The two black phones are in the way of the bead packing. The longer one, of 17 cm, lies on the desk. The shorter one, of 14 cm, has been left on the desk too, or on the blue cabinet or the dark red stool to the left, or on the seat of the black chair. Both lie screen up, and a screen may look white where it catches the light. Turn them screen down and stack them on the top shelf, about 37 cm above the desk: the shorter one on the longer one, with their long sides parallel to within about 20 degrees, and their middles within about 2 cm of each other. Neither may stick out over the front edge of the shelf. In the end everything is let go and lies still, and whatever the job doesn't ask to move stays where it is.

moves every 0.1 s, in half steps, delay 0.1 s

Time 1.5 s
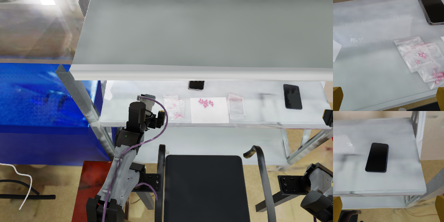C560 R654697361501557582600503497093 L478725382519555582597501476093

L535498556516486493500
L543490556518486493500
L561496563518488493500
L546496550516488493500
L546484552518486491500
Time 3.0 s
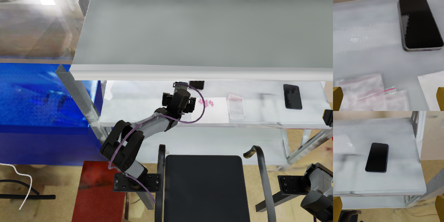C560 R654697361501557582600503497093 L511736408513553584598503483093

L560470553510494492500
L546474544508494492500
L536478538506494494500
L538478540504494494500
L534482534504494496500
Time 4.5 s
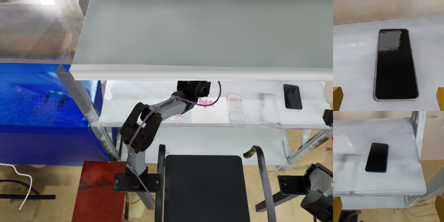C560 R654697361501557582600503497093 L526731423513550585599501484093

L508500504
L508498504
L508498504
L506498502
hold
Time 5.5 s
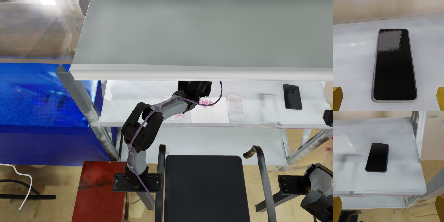C560 R654697361501557582600503497093 L527731423512551585599500486093

L505516514
L511530527
L516546541
L516544549
L514520541506502494500
L510506543508502492500
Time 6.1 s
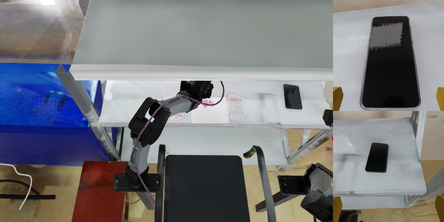C560 R654697361501557582600503497093 L530742427510555583599503486093

L508498542510502490500
L508500542510502490500
L506504532508504494500
L505504528506506494500
L505498528506506494500
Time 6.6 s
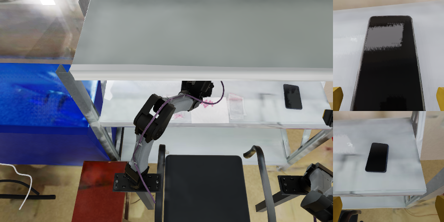C560 R654697361501557582600503497093 L531745431509553584599502488093

L505496530506506494500
L505498528506506494500
L505500524506506496500
L505500522506506496500
L505498522506506496500
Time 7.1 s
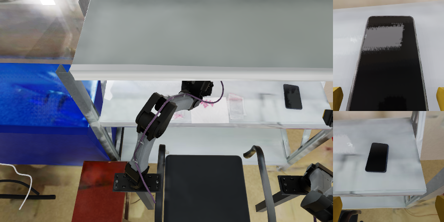C560 R654697361501557582600503497093 L531748434510553584599501488093

L503494520506506496500
L501492518504506496500
L501492514504506498500
L501492514504506498500
L501494512504506498500
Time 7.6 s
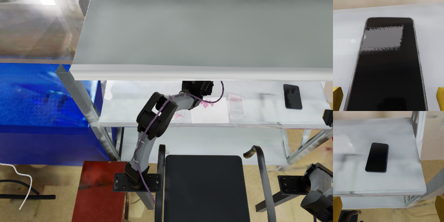C560 R654697361501557582600503497093 L531748435510552585599501488093

L501496512504506498500
L500496510504506498500
L502496506
L502498502
hold
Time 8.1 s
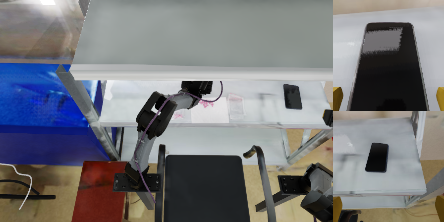C560 R654697361501557582600503497093 L532747437513550586599500485093

L500504498
L498506496
L496506496
L496506496
L496506496
L496506496
L496506496
L496506498
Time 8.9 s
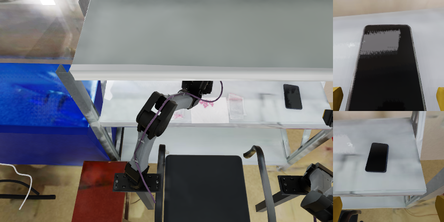C560 R654697361501557582600503497093 L532747437513550586599500485093

L498502498
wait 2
L498502500
L496504500
L496504500500498500460
L498502502500498500460
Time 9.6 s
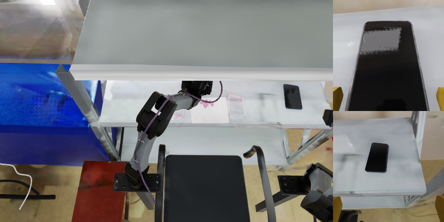C560 R654697361501557582600503497093 L531748436513551585599500485085

L500498502500500498460
L498498502500500500460
L498498502500500500460
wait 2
L500482502
L500468502
L502448502504504500490
L504428502510508500490
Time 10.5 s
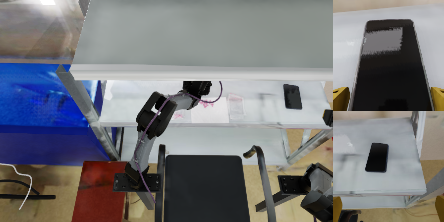C560 R654697361501557582600503497093 L531748436513551585599501485078

L510410496522518503490
L516392491534526506490
L521380481544534506490
L527368481554538503490
L533356480562538501490
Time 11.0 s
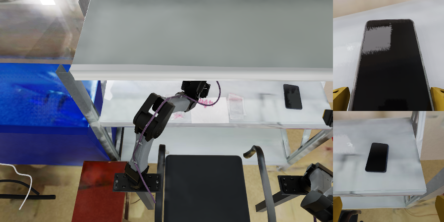C560 R654697361501557582600503497093 L531746432520549585595511471078

L535346476568540499490
L535354486558528493490
L533350480560530493490
L533346470562532495490
L527362471552526492490
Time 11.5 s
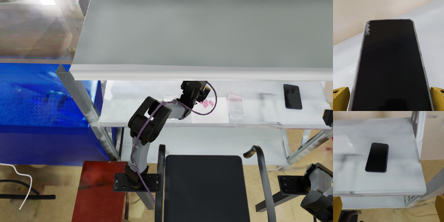C560 R654697361501557582600503497093 L532740427534534588587526457078

R484504501498496508500 L530358459556528495490
R466510500497494514500 L534352448560532495490
R470508501497494514500 L532366453552528494490
R452516498495492524500 L537362446552530494490
R434520495492490534500 L537360440554532497490
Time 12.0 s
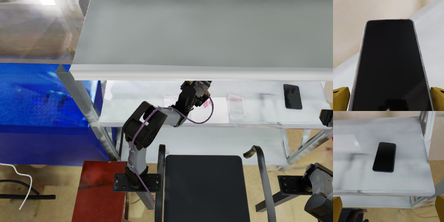C560 R650697361495557582600508501093 L533734420544524587578538450078

R434522493493490532500 L531372441550528494490
R430522491490490536500 L533372431552532496490
R428522491490490540500 L534372423554534499490
R442518491493492532500 L529382433548530496490
R440512493492492534500 L532378425548532496490
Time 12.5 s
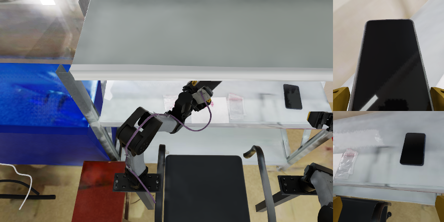C560 R636702361474559577595528511093 L535728409556516581565553445078

R432506497494490538500 L530380417550536498490
R442502499497488532500 L525390427544530496490
R440502499496490534500 L526392419546534498490
R434498501498488538500 L526396413548536498490
R438496499500486534500 L522406421542530496490
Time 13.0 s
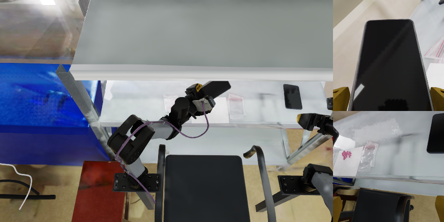C560 R625706359457558570587546515093 L538722397568510572550566444078

R436492499498486536500 L524406413544534498490
R428486499498484540500 L524408409546536498490
R436486497498484534500 L518416421540532496490
R432486495496484538500 L518420415542534498490
R426482495496482542500 L518424407542538500490
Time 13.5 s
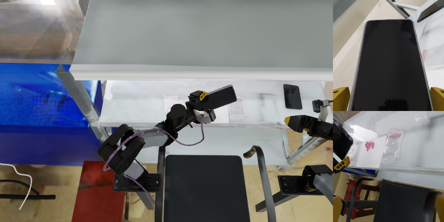C560 R613709358440552561575563520093 L540717384580504560535578448078

R436484493498482536500 L516432421536532500490
R432478491496482538500 L514432413538536500490
R424472490494480542500 L512438406540538500490
R407474482490474548500 L513442390544542502490
R405472480488474551500 L513440385548546502490
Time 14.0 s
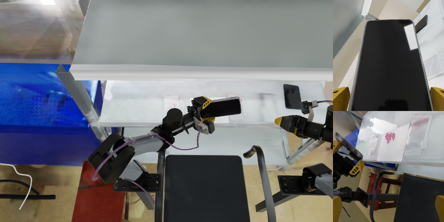C560 R598710355422541547556580522093 L542712369591500542519589458078

R407466478486474551500 L515440385550546502490
R407460478484474551500 L513444387550546502490
R407454472482474551500 L513450385548546504490
R411452468482474551500 L511454386546544506490
R439452477488482541500 L508460414536534502490
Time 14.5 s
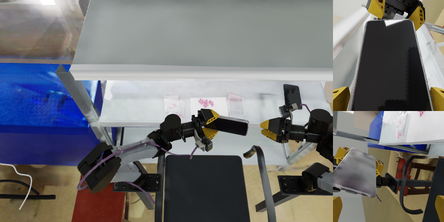C560 R582711350408527529533593516093 L545707352598499519506597476078

R447450477490486538500 L507458430532528500490
R451448476490486536500 L507454442528522495490
R449458470490484534500 L507446442526522493490
R467466484493490526500 L504438452523518489490
R474466491495494524500 L502434462521516487490
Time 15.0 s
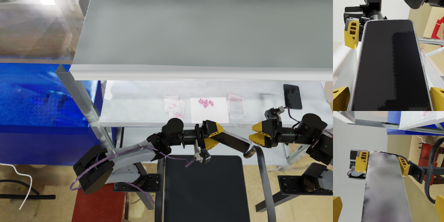C560 R571707344402513516515599507093 L546710341600505504495599488078

R478466489497494522500 L502432468519512485490
R479470485497494520500 L502430468517512485490
R481474487497494518500 L503430470517512485490
R482476489497496518500 L503428472515512485490
R488478493499498514500 L501430476513510483490
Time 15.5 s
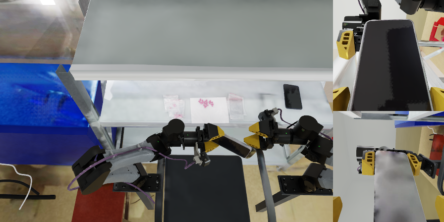C560 R567705342401506510506600502093 L546710338600507501493599492078

R488480493499498514500 L501430476513510483490
R488478495499498514500 L501432478511508482490
R486482493497498512500 L501432478511508482490
R490484496500500510500 L501430480511508482490
R496484498502502508500 L501430482511508480490
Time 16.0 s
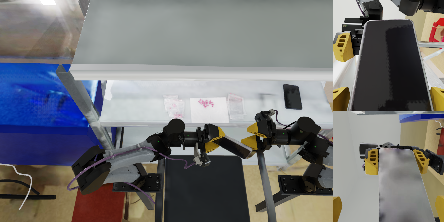C560 R564704340400502507502600498093 L547710337600508500492599494078

R498486502504502508500 L501438484509506482490
R500488502504504506500 L500460490507504488490
R500490502504504506500 L500480494504502494490
R500492502502502506500 L500490500
R500492502 L500492502
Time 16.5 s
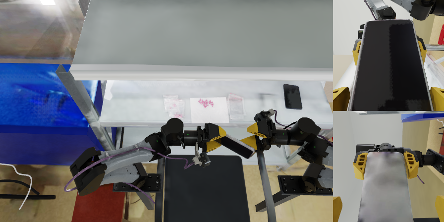C560 R564704340400500507500600498093 L547702335600502497498600498078

R500492502 L500494502
R500494502 L500494502
L500494502
hold
hold
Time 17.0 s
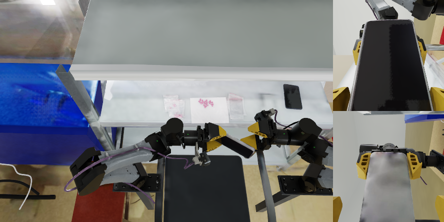C560 R564702340400498507498600499093 L547701335600501497499600499078

hold
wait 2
R492500494500502498500
R485500485
R479500477500504500500
R479498477500506500500
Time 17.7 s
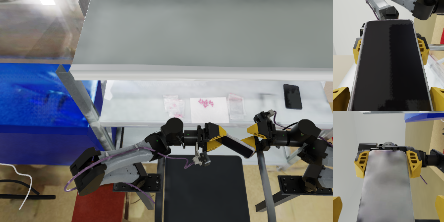C560 R563702338400498507498600499093 L547701335600500497500600499078

R481498479500510500500
R483498483500512500500
R490498492500510498500
R492500496500510498500
R494500496500510498500
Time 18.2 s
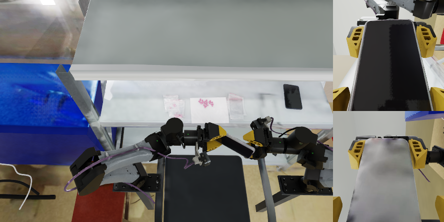C560 R559702332400498509497600499093 L547701335600500497500600499078

R492500490500506498500
R494500490500506498500
R494500490500506498500
R496500492
R496498494
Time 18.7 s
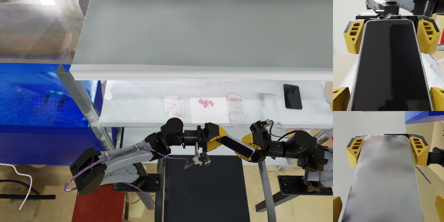C560 R557702329401498511497600498093 L547701335600500497500600499078

R498500496
R498500494
hold
hold
hold
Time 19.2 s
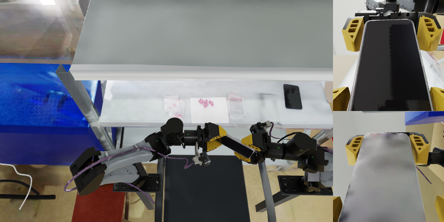C560 R557702329401498513497600498093 L547701335600500497500600499078

hold
hold
hold
R500494500502502500460
R500492500502502502460
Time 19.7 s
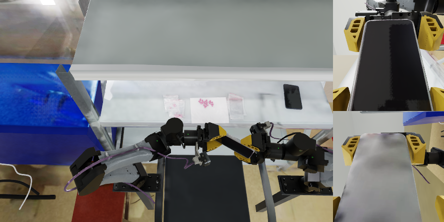C560 R557703329401499513498600498085 L547702335600501497499600498078

R500498500502500500460 L500494500
R500498500502500500460 L500494500
R500498500502500500460 L500496500
L500496502
L500496502
L500496502
L500496500
L500496500
L500496500
L500496502
L500496500
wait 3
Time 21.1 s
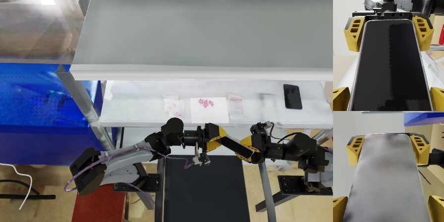C560 R557702328401498513498600499078 L547702335600502496498600499078

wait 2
L500496500498500498516
L500496500498500498516
L500498500498500498514
L500512500
L500516500498500506500
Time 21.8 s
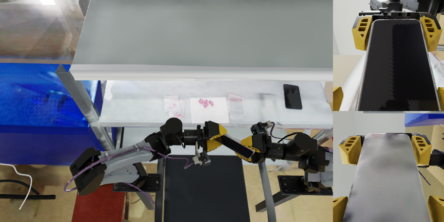C560 R557702328401498513498600501078 L547699335600498496502600499093

R498504500 L500516500498500506500
L500516500498500506500
L500516500498500506500
L482516497498500506500
L464516492498500506500
L437516487498500506500
L419516482498502506500
R500506502 L425522480496504508500
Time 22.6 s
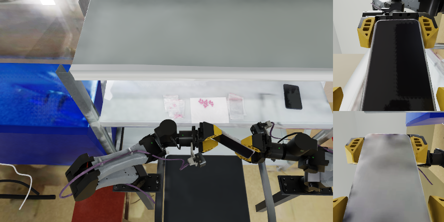C560 R557702328401498513498600499078 L540697334600494498506600502093

R502492502508498500490 L430544489477506521500
R504474504518496505490 L436574503458506536500
R504468502520496507490 L459586510454506540500
R504464504532492503490 L476574499444508537500
R502456502544486500490 L490558494434510533500
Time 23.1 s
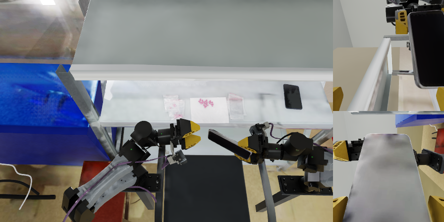C560 R557707329401506514506600500078 L525691335599489503511599502093

R502450502554482499490 L492540498430504531500
R500444498560478499490 L494530504427498529500
R500450494564474497490 L500532504424496530500
R500458494564474493490 L504538508422494530500
R500464492564474491490 L505542514420492532500
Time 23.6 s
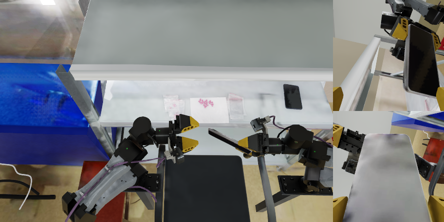C560 R557705332401513508515595528078 L523687333600496502504596471093

R500464492564474493490 L507548520420490534500
R502466492566474493490 L505546520420488534500
R502466494566474493490 L503544518420488534500
R502466496564474493490 L499542514422488534500
R502464498564474493490 L497542512422490534500
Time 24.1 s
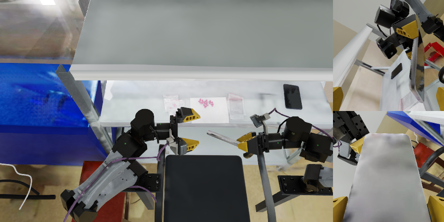C560 R557704333402522503520581556078 L524684336600504506500582443093

R502466500564474493490 L498544510422490532500
R504466500564474493490 L500548508420490532500
R504466504564472493490 L498550508420488534500
R504464506562472493490 L496548508422488534500
R504464510562472493490 L494546508422488534500
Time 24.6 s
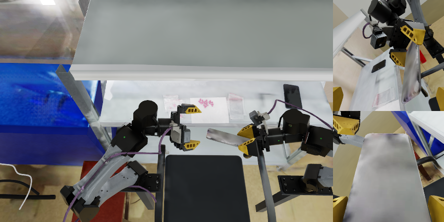C560 R558702335405532501519556581078 L525681337599514506496559419093

R504464508562472493490 L490546506422488534500
R504466510562472493490 L490544504422488532500
R504466510560472491490 L490542498422490532500
R504468510556474493490 L494542494427492529500
R506468510552476494490 L500542490431494527500
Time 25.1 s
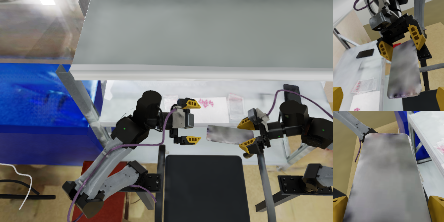C560 R558699338410543501511522597078 L525678341596526507500526404093

R504474508538482500490 L499546488445498523500
R504476508528486501490 L503544486455500522500
R502476506522490503490 L505542486465502518500
R500472506520492505490 L509538484469502519500
R498468506518492507490 L509536484473502517500
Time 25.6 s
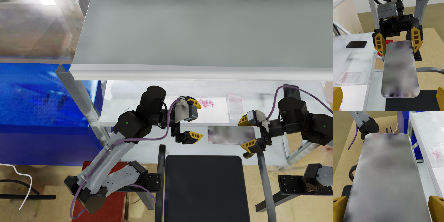C560 R559700338412547500504508600078 L526679341595530505502509400093

R496468506514494509490 L505534488477502517500
R496468506512496509490 L500536494481500517500
R496468506510496508490 L498536494483502515500
R496468506510498508490 L496536494483502515500
R496470504508498508490 L496536492483502515500
